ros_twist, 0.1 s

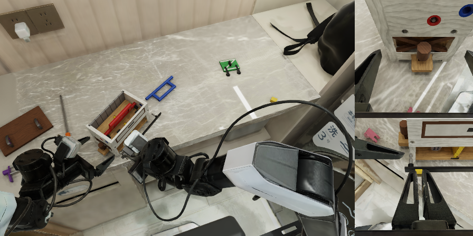R 354 53 76, 68 53 -51, 61 -79 -1, 8. L 416 145 46, 56 -73 -39, -79 -61 0, 101. Camera 81 10 675, 49 -16 -85, -31 -95 0

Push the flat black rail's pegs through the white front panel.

right_twist: {linear: {x: 0.004, y: 0.005, z: 0.003}, angular: {x: 0.00, y: 0.00, z: 0.00}}
right_gripper: {position: 0.000}
left_twist: {linear: {x: 0.000, y: 0.000, z: 0.000}, angular: {x: 0.00, y: 0.00, z: 0.00}}
left_gripper: {position: 0.101}
